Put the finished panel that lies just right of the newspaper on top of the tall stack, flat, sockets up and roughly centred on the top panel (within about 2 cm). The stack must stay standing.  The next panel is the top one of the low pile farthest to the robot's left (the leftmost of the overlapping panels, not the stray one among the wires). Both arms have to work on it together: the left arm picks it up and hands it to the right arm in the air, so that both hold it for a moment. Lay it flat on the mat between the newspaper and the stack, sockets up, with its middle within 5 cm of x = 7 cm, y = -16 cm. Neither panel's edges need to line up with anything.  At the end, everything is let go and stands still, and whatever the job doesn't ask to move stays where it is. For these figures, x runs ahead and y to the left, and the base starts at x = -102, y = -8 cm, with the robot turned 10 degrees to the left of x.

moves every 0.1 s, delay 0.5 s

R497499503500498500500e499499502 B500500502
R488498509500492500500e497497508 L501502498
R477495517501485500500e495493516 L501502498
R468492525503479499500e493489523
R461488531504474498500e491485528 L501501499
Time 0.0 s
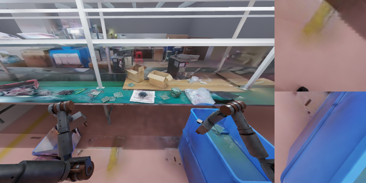C534 R618662357504596528579480558072e650636285 L391661359502596528578481560072e419642289 E500534

R457485534504470497500e490480533
R455482535505468496500e490475535
R456480534506468495500e491472534
R460479532507469493500e491470533
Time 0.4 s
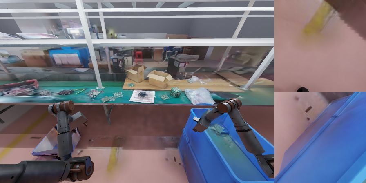C534 R609660365498595531565478572072e649633292 L391661359502596528578481560072e419642289 E500534

R465479531508471492500e492468530
R471480528508473492500e493468527
R477482524507477491500e494470523
R483485520506482492500e495474518
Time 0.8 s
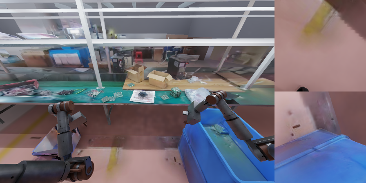C534 R592652379488593535524469592072e645623305 L391661359502596528578481560072e419642289 E500534

R489488515504487494500e496480513
R494494508502493496500e498488507
R497498502501497498500e499496503
hold
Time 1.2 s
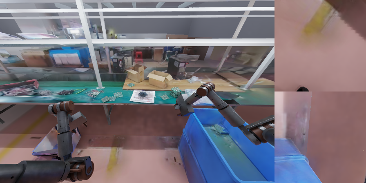C534 R580645390484591539486459590072e643612314 L391661358502596528578481560072e419642289 E500534

R499502499
R499502499
R500502499
hold
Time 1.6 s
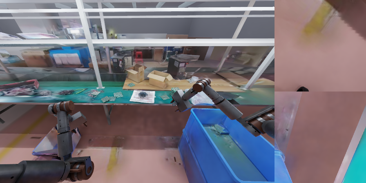C534 R576641396484590541470456584072e642605319 L391661358502596528578481560072e419642289 E500534

hold
L501498504501502501500e498500501
L504492514503509503500e494499506
L508483525506518505500e487498512
L512474536509525508500e480496517
L517468541511532511500e475494521
L523464542511537514500e471491525
L527464540511541517500e467488527
L530466536510544520500e465485528
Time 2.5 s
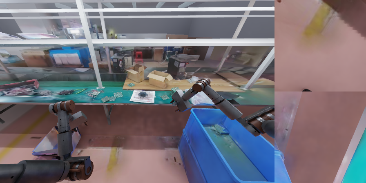C534 R576641396484590541469456584072e642605320 L393658363503595532586482548072e415642292 E500534

L531472529508544522500e464482528
L531479521506544523500e463480527
L528487513503543523500e463478525
L522495507501540523500e466476522
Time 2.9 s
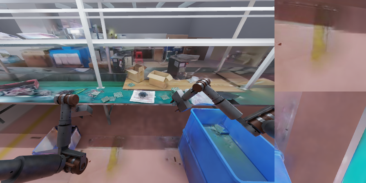C534 R576641396484590541469456584072e642605320 L401645379505590543600494501072e406639300 E500534

L516501502500537522500e468477519
L510507498498533520500e471478516
L504510496497527518500e475480513
L500511495497521515500e481483510
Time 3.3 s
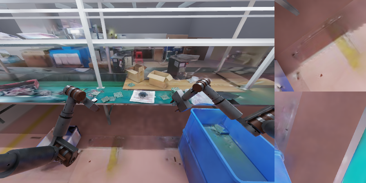C534 R576641396484590541469456584072e642605320 L415635390508587548575527439072e391632311 E500534

L499509495497515511500e486487507
L498505497498509506500e492492504
L499501499499503502500e497497501
hold
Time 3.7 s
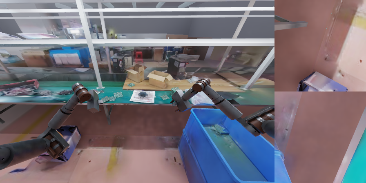C534 R576641396484590541469456584072e642605320 L422636390505590543522541412072e378623318 E500534

hold
hold
hold
B505500500
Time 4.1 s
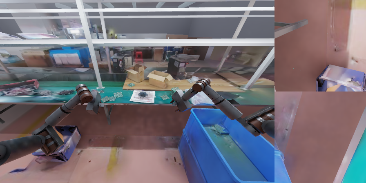C534 R576641396484590541469456584072e642605320 L422639389501592539498539408072e373618321 E500534

B510500500
B515500500
B518500500
B519500500
B519500500
B519500500
B519500500
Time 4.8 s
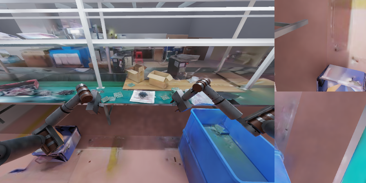C534 R576641397484590541469456584072e642605321 L422639390501592539499539408072e373618322 E500534

B519500500
B519500500
B519500500
B518500500
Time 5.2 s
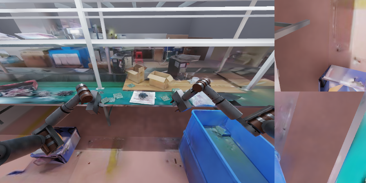C534 R577640397485590541469456584072e642604320 L422638391501592539498539408072e373617324 E500534

B518500500
B518500500
B519500500
B519500500
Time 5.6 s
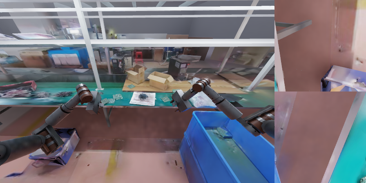C534 R578641395484590541468456584072e644604319 L423639386500592539499539408072e375617319 E500534

B519500500
B519500500
B519500500
B519500500
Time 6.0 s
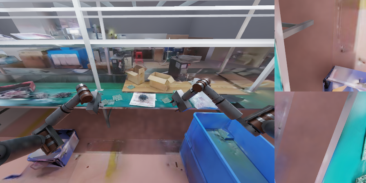C533 R577638399484590541468456584072e644602323 L423636391500592539499539408072e375615323 E500534

B519500500
B519500500
B519500500
B519500500
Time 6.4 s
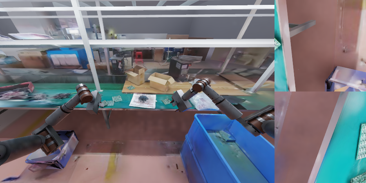C533 R576634398484590541469456584072e642598322 L422633391501592539499539408072e372611324 E500534

B519500500
B519500500
B519500500
B518500500
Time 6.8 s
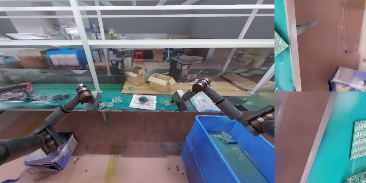C534 R577640396485590541469456584072e642603319 L422638389501592539498539408072e373617322 E500534

B518500500
B518500500
B519500500
B519500500
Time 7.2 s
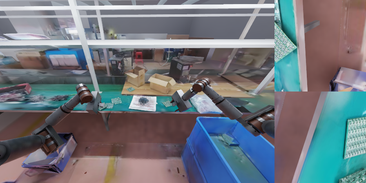C534 R576637398484590541468456584072e642601322 L422635391501592539499539408072e373614323 E500534

B519500500
B519500500
B519500500
B519500500
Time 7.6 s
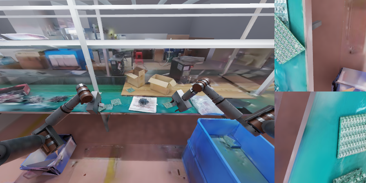C534 R577637397485590541469456584072e642601320 L423636390501592539498539408072e373614323 E500534

B519500500
B519500500
B519500500
B519500500
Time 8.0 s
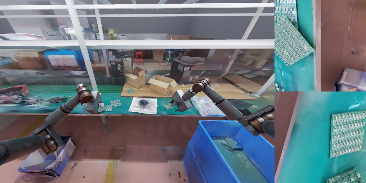C533 R576635399484590541469456584072e642599323 L422633392501592539499539408072e373612325 E500534

B519500500
B519500500
B518500500
B518500500
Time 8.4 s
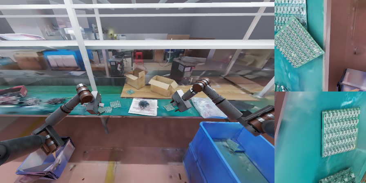C533 R577635396484590541469456584072e643598320 L423633389501592539499539408072e374611321 E500534

B518500500
B514500500
B509500500
hold
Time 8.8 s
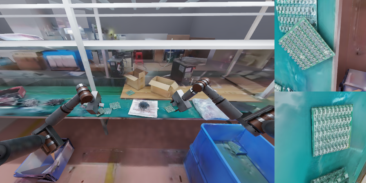C534 R577637396484590541469456584072e643601320 L423636389501592539499539408072e374614322 E500534

hold
hold
hold
R498504504e499500501
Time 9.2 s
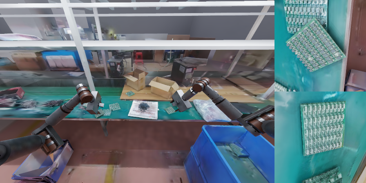C533 R580637397485590541469456584072e645601320 L426636390501592539498539408072e376614323 E500534

R495514514499499501500e495499503
R494525525e490497505
R497533532e488496507
R500534532e487495507
R503530527500501499500e489496506
R503519517e493497504
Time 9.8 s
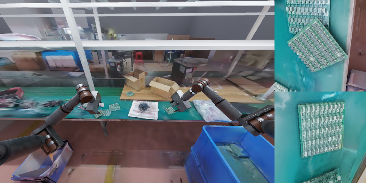C533 R579639398484590541469456584072e645601321 L426636390501592539498539408072e376614323 E500534

R501507506e497499501
hold
hold
hold
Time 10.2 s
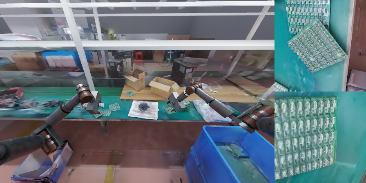C533 R579652411484590541469456584072e640599323 L426636390501592539498539408072e376614323 E500534

hold
L495509513e501504497
L482531538500501499500e504512492
L467550550e507518487
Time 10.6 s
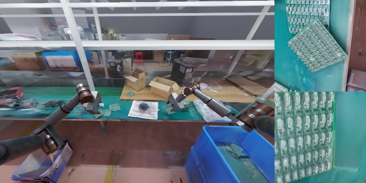C533 R579656414485590541469456584072e638599324 L426636390501592539498539408072e376615322 E500534

L467546535499500501500e506515489
L484522512e503507495
L498504502
hold
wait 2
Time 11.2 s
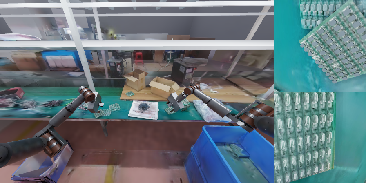C533 R579656414485590541469456584072e638599324 L417649405501592540497540408072e378618320 E500534

hold
R499500503501500500469 L499500504501500500469
R499500506502500501469 L499500508501500500469
R499500506502500501460 L499500510500500500460
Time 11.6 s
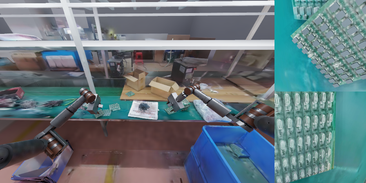C533 R579656414485590541469456584072e638599324 L415653407501592538496538408072e379620319 E500534

R500500506502500500466 L498500510501500500465
R499501508503500501485 L498501511501500500485
R498503509505500502495 L498502513501500500500
R499503506504500501500 L499501510
R499503506503500501500 L499501510501500500500
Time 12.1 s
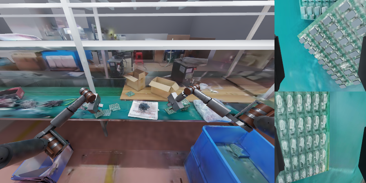C533 R579655416484589543469454583025e638599324 L414653410501592540496540408025e379619320 E500534

R499502509504500502500 L498502513502500500500
R499503507503500502500 L498501510
R499504506502500501500 L498503509
R499504508502500501500 L499503512501500500500
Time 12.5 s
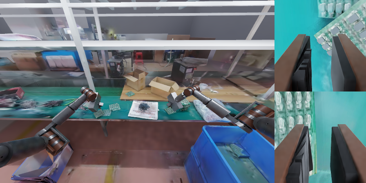C533 R578656419482587547470450581011e638600323 L414653414501591541496541409011e380617321 E500534

R500503506 L499502510
R499504506 L499504509
R498505508 L498505512
R498505505 L499504509
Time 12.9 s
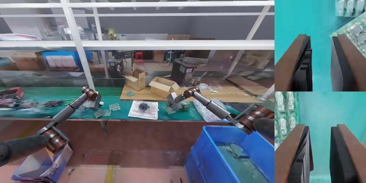C533 R578657422480583551471445578010e638602323 L413654418501590543497543410011e380616322 E500534

R498505505 L499506508
R499507506 L499509509
R499505504 L499506506
R500506501 L500508502
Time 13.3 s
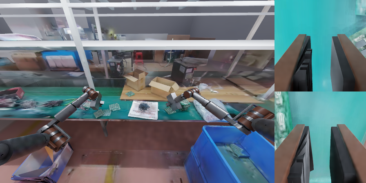C533 R578659426480583552471444578010e636603323 L412656424501590544497544410011e382614324 E500534

R500509500 L500513500
R500510500 L500515500
R500507500 L500509499
R502503494 L500503497
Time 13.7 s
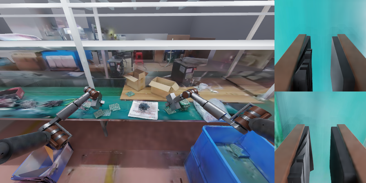C533 R577661427480583552471444578010e634603324 L412658427501590544497544410011e383612325 E500534

R504501489501499500500 L500501495
R503501486 L500500494
R507501486 L500500494
R504500492 L500501496
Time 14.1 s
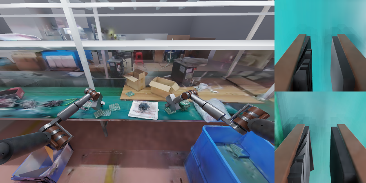C533 R577664428480583553471444577010e633604323 L412662427501590544497544410011e383613325 E500534

R504501492500499500500 L500501496
R504501488500498500500 L500500495
R507502486500498500500 L500500494
R507501487500498500500 L499501494
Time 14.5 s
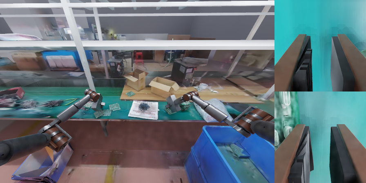C533 R577664424479582553471442576010e637605321 L412663425501590544497544410011e383614324 E500534

R504501492 L499501496
R504501492 L500501496
R505501489500499500500 L500500495
R507501487500498499500 L500501494
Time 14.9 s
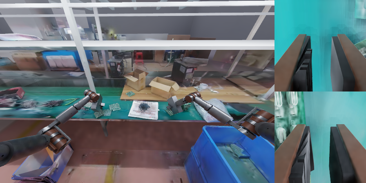C533 R579664420477581553469442575009e642606319 L412663423501590544497544410011e382616322 E500534

R507501486499498499500 L500501494
R504501492 L500500496
R504502492500499500500 L500500496
R505501488 L500500495
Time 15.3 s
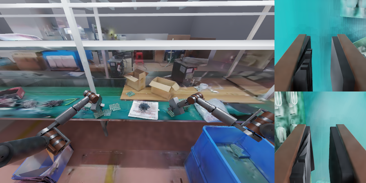C533 R580664415476581553468442575009e646606316 L412663421501590544496544410011e381617321 E500534

R507501486500498500500 L499501494
R507502486 L499501494
R505502492 L500501497
R505501492499499500500 L500501496
